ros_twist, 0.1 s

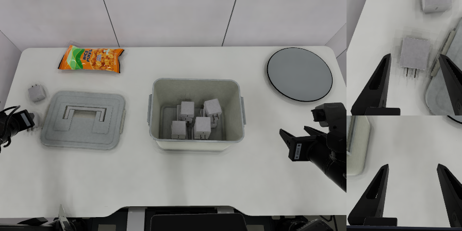R 244 -267 176, 71 7 -70, 10 -100 0, 60. L 321 488 62, 59 24 -77, 38 -92 1, 61. Camera 77 27 673, 38 0 -92, 0 -100 0

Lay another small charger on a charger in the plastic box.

right_twist: {linear: {x: -0.001, y: 0.000, z: 0.006}, angular: {x: 0.00, y: 0.00, z: 0.00}}
right_gripper: {position: 0.061}
left_twist: {linear: {x: 0.031, y: 0.009, z: -0.111}, angular: {x: 0.01, y: -0.07, z: -0.57}}
left_gripper: {position: 0.061}
